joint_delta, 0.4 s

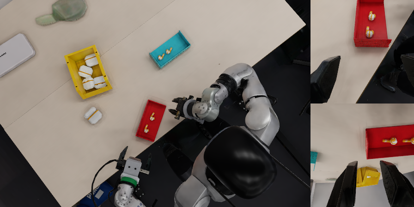R joints -56 -39 51 -42 -55 -32 90, 212 -4 82, 47 31 -83, -44 90 9, 31. L joints 26 53 29 -24 -27 13 -65, 173 200 63, 41 -69 -59, -87 -50 -1, 82. Camera 225 67 952, 4 -4 -100, -68 -74 0

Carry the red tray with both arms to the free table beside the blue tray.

R459527562515470504519499 L494502486489500507504500
